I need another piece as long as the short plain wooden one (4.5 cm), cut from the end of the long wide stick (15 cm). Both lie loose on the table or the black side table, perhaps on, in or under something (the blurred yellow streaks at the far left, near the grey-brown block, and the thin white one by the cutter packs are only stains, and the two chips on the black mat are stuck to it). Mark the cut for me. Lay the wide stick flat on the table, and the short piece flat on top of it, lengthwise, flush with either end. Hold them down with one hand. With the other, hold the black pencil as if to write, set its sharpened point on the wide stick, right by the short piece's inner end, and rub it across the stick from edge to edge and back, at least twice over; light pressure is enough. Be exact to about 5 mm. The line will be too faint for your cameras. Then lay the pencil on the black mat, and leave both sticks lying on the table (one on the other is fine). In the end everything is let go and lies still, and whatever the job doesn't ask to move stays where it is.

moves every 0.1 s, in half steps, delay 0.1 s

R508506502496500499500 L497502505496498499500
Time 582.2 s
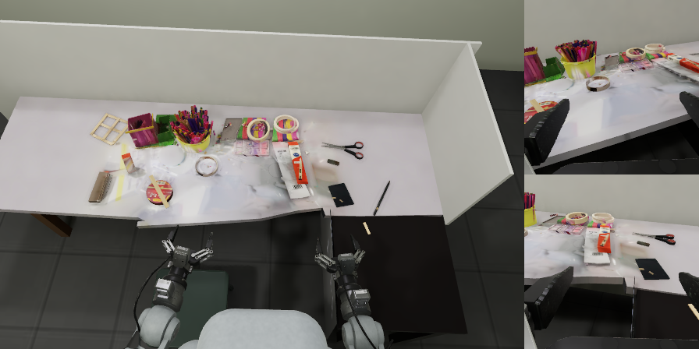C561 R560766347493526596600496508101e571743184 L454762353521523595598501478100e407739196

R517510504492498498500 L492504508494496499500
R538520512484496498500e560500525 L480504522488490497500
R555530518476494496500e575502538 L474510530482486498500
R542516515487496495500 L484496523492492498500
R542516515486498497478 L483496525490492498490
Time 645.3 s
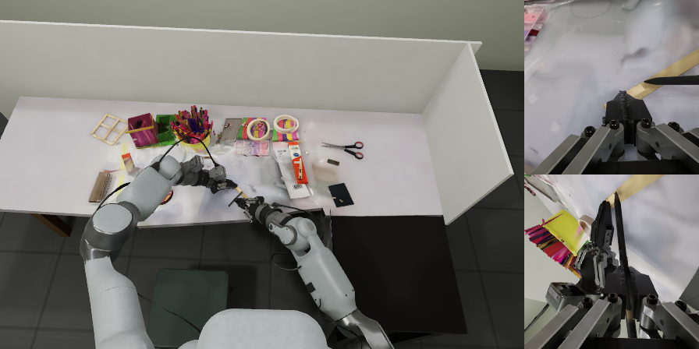C561 R481786386433548556480561423008e573759262 L484802407570570516522500402000e412701320

R505500505 L498510493
R503502503 L498510493
L498510493
L498510493
L498510493
L498510493
L498510493
L498510493
L498510493
L498510493
L498510493
L498510493
L498510493
R495500497 L498510493
R489500493 L498510493
R491500494 L498510493
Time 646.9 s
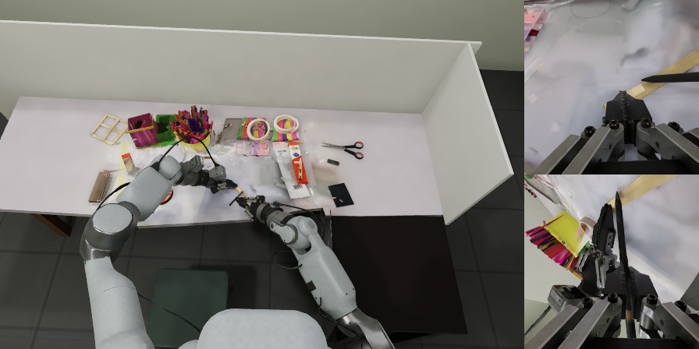C561 R482787387433549556480561423008e573759263 L484802407570570516522500402000e412701320

R486500490 L498510493
R484500490 L498510493
R483500487 L498510493
R483502487 L498510493
R486502490 L498510493
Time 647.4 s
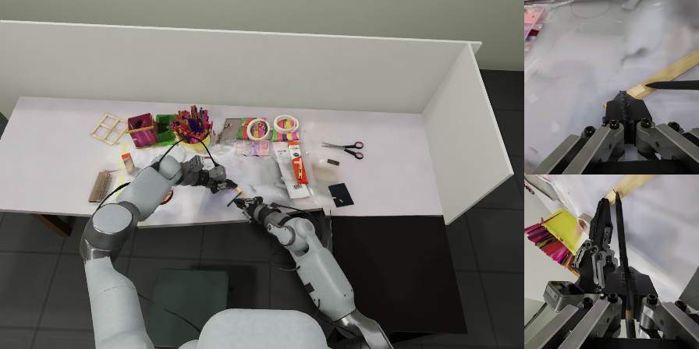C561 R480786386433549556480561424008e572759262 L484802407570570516522500402000e412701320

R489502493 L498510493
R493502494 L498510493
R495502495 L498510493
R495502495 L498510493
R495502497 L498510493
R495502497 L498510493
R497502497 L498510493
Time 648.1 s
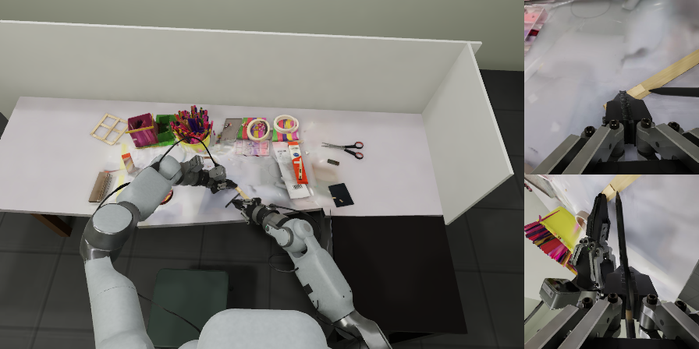C561 R479786385433548556480561424008e572759262 L484802407570570516522500402000e412701320

L498510493
L498510493
L498510493
L498510493
L498510493
L498510493
R502502500 L498510493
R504502499 L498510493
R508502502 L498510493
R511500507 L498510493
R514500510 L498510493
R519498515 L498510493
R518498517 L498510493
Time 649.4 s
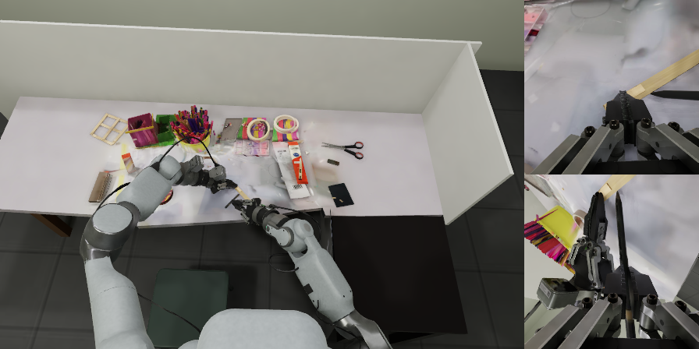C561 R478786384432548555480561423008e572759262 L484802407570570516522500402000e412701320

R520500518 L498510493
R519502515 L498510493
R519504513 L498510493
R517504513 L498510493
R517504513 L498510493
R518504511 L496510493
R518504511 L496510493
R518504511 L498510493
R516504510 L498510493
R516506510 L496510493
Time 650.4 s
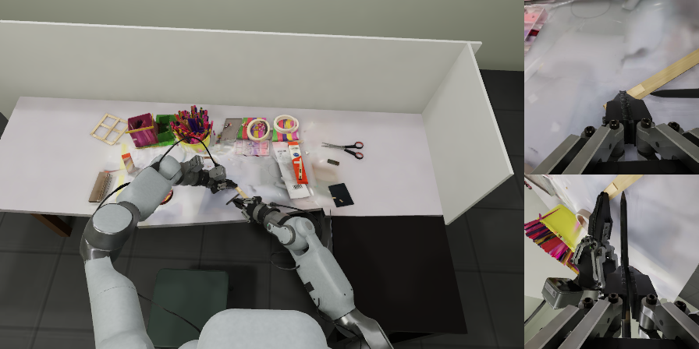C561 R479785386432548555480561423008e572759263 L484802407570570516522500402000e412701320

R516506508 L498510493
R516506508 L498510493
R515506508 L496510493
R515506508 L496510493
R515506508 L498510493
R515506508 L498510493
R515506508 L496510493
R515506508 L496510493
R509502504 L498510493
R503498503 L498510493
R501490502 L496510493
R498484500 L496510493
R503482505501504502493 L498510493
R505482512504506507493 L498510493
R505486512504506507493 L496510493
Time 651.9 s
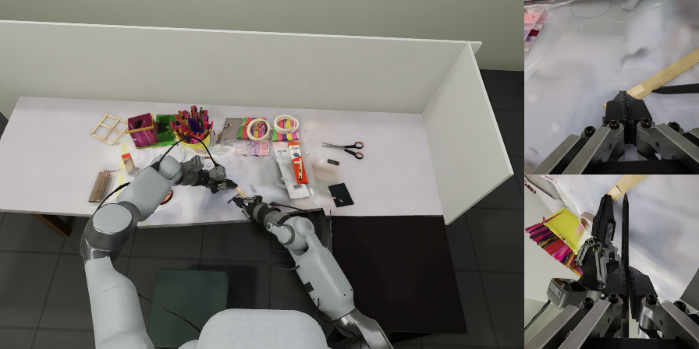C561 R480784386434548557478561424007e572759263 L484802407570570516522500402000e412701320

R500490506503504505494 L498510493
R500490506503506505493 L498510493
R500490506501504504494 L496510493
R497490503e507498504 L496510493
R497488503e509496506 L498510493
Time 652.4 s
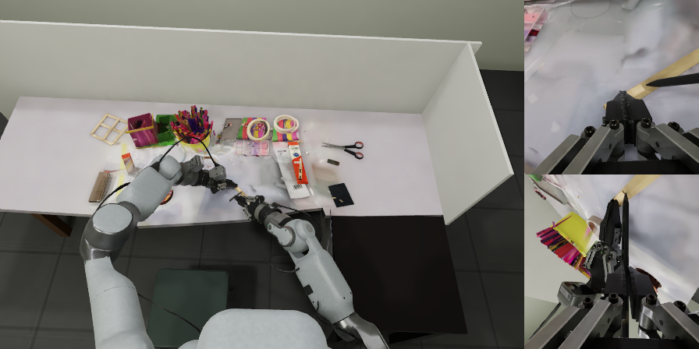C561 R481784388435546560473560425007e571760261 L484802407570570516522500402000e412701320

R500492502 L498510493
R498492501 L496510493
R497490503 L496510493
R498492501 L498510493
R498494501 L498510493
R498496500 L496510493
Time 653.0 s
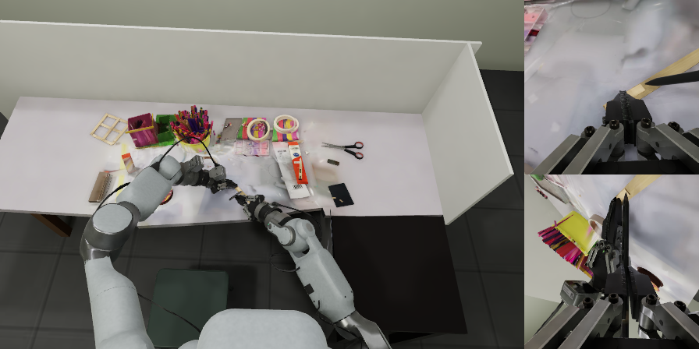C561 R481783388435545561473561425007e572760261 L484802407570570516522500402000e412701320

L496510493
L498510493
L498510493
L496510493
R501502502 L496510493
R503506503 L498510493
R506510501 L498510493
R506512500 L496510493
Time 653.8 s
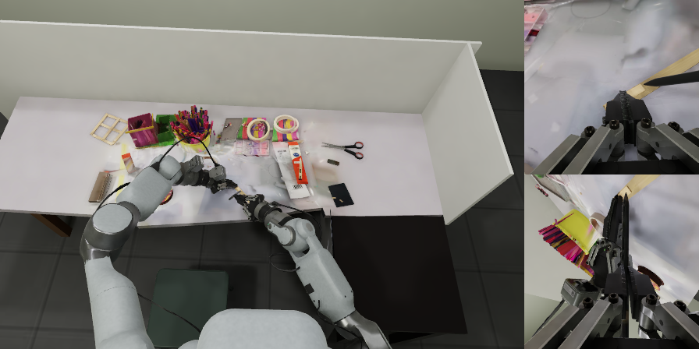C561 R481783388434544561473561426007e572759261 L484802407570570516522500402000e412701320

R504512499 L496510493
R505512497 L498510493
R505510497 L498510493
R504506499 L496510493
R502504500 L496510493
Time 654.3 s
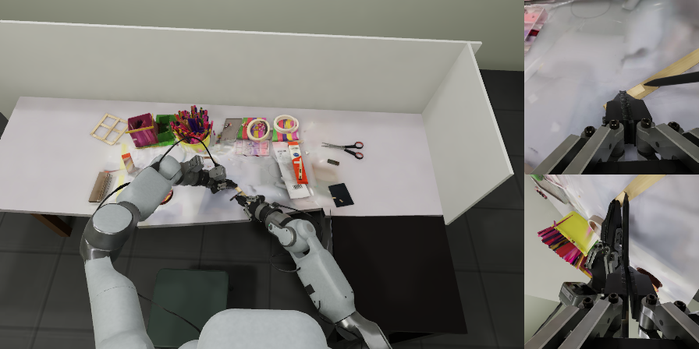C561 R481784388434545561473561426008e572760261 L484802407570570516522500402000e412701320

R502504500 L498510493
R502504500 L498510493
L496510493
L496510493
L498510493
L498510493
L496510493
L496510493
L498510493
L498510493
R502504499 L496510493
R503506497 L496510493
R503506497 L498510493
R503506497 L498510493
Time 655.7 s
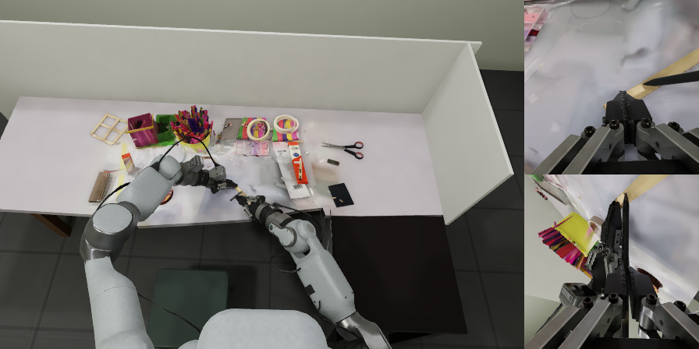C561 R482785388434544561472561426007e572760261 L484802407570570516522500402000e412701320

R503504497 L496510493
R503504497 L496510493
R502504499 L498510493
R500504498 L498510493
R500504498 L496510493
R502504499 L496510493
L498510493
L498510493
L496510493
L496510493
L498510493
R499502498 L498510493
R495502495 L496510493
R492502492 L496510493
R488500491 L498510493
R487500493 L498510493
R485498494 L496510493
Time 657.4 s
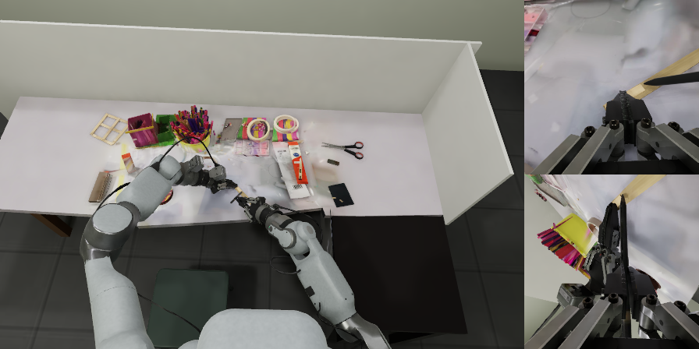C561 R482785387435545561472561426008e572760260 L484802407570570516522500402000e412701320

R485498494 L496510493
R487498495 L498510493
R487498495 L498510493
R487498495 L496510493
R491496496 L496510493
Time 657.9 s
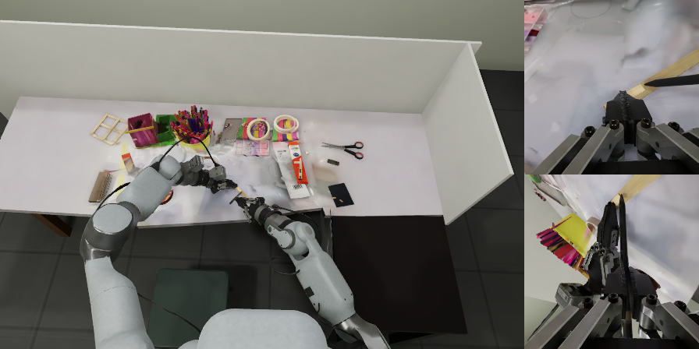C561 R481785387435545561473561426008e572760260 L484802407570570516522500402000e412701320

R496496499 L498510493
R498496500 L498510493
R498496501 L496510493
R498496501 L496510493
R500496502 L498510493
R501496502 L498510493
L496510493
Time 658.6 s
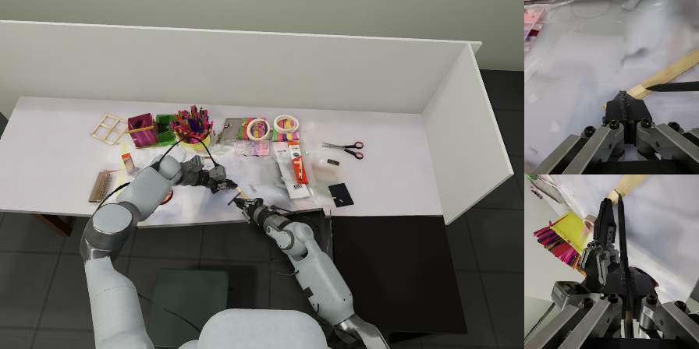C561 R480786386434545561473561425008e572760259 L484802407570570516522500402000e412701320

L496510493
L498510493
L498510493
R498498500 L496510493
R495498497 L496510493
R497498497 L498510493
L498510493
L496510493
R504498501 L496510493
R507498504 L498510493
R511500507 L498510493
R514500512 L496510493
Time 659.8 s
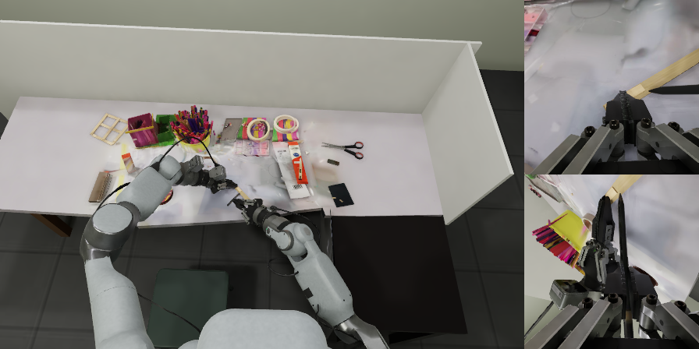C561 R480785386434545560473561425008e572760259 L484802407570570516522500402000e412701320

R515500514 L496510493
R514500512 L498510493
R512500511 L498510493
R508500508 L496510493
R507500506 L496510493
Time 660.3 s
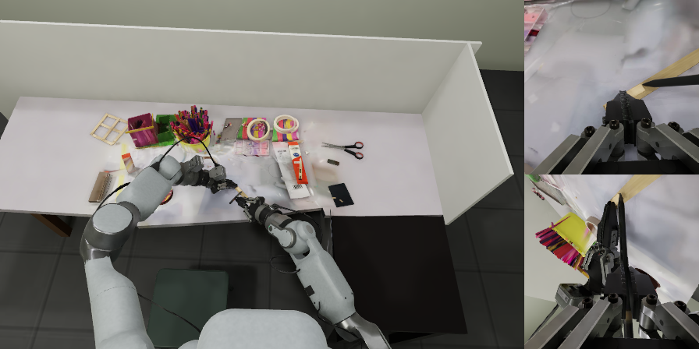C561 R481785387434545560473561425008e572760260 L484802407570570516522500402000e412701320

R505500503 L498510493
R505500503 L498510493
R505500503 L496510493
R504500501 L496510493
R502500500 L498510493
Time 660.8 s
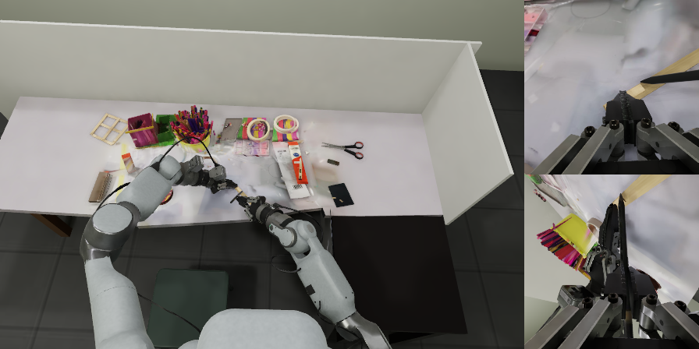C561 R482786388434545561473561425008e572760260 L484802407570570516522500402000e412701320

L498510493
L496510493
L496510493
L498510493
L498510493
L496510493
R495500497 L496510493
R492500492 L498510493
R488500489 L498510493
R485502488 L496510493
R486502490 L496510493
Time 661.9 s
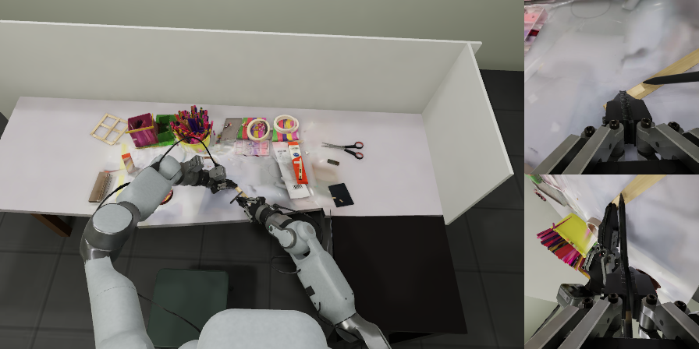C561 R482785387434545561473561426008e572760260 L484802407570570516522500402000e412701320

R490502491 L498510493
R490502491 L498510493
R491502494 L496510493
R495502497 L496510493
R497502497 L498510493
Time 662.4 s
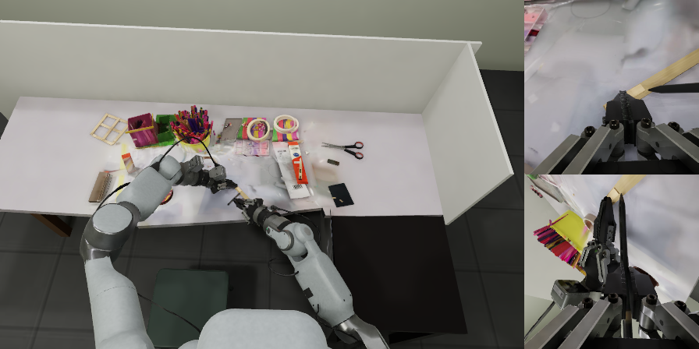C561 R480785386434545561473561426008e572760259 L484802407570570516522500402000e412701320

R497502497 L498510493
R497502497 L496510493
L496510493
L498510493
L498510493
L496510493
L496510493
L498510493
L498510493
L496510493
R501496502 L496510493
R503490505 L498510493
R501486504 L498510493
R503484505 L496510493
R508486510 L496510493
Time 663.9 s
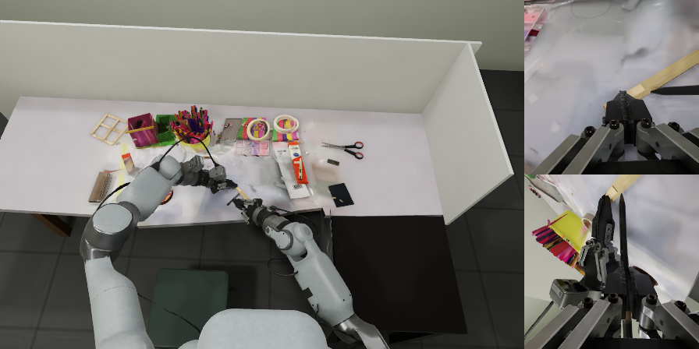C561 R479785385434545560473560425008e572760259 L484802407570570516522500402000e412701320

R513488514 L498510493
R513496514 L498510493
R508502508 L496510493
R505504505 L496510493
R503504503 L498510493
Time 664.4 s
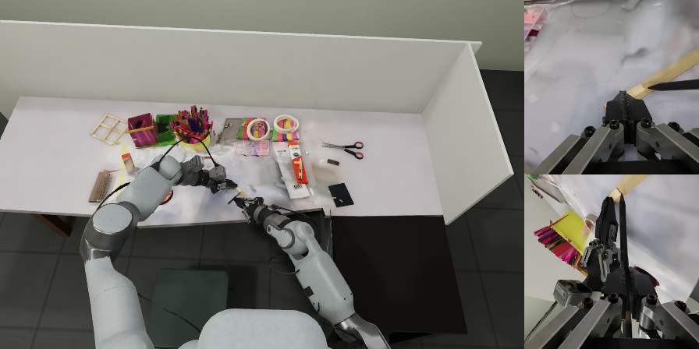C561 R480785386434545560473560425008e572760260 L484802407570570516522500402000e412701320

R503504503 L498510493
R503504503 L496510493
R505504503 L496510493
R506502501 L498510493
R507502504 L498510493
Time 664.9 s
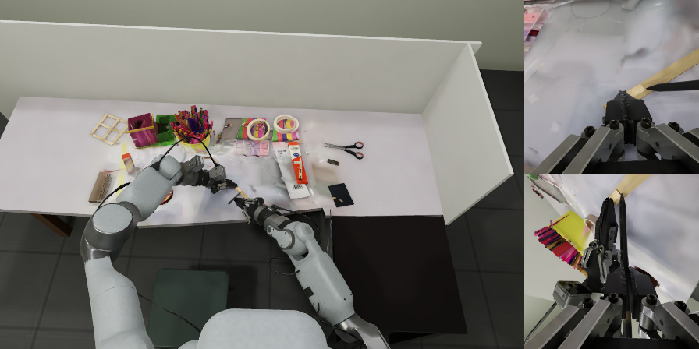C561 R480785386434545561473561425008e572760260 L484802407570570516522500402000e412701320

R507502504 L496510493
R509502506 L496510493
R511502507 L498510493
R511502507 L498510493
R513502507 L496510493
R513502507 L496510493
R511504507 L498510493
R511504507 L498510493
R511502507 L496510493
R509502504 L496510493
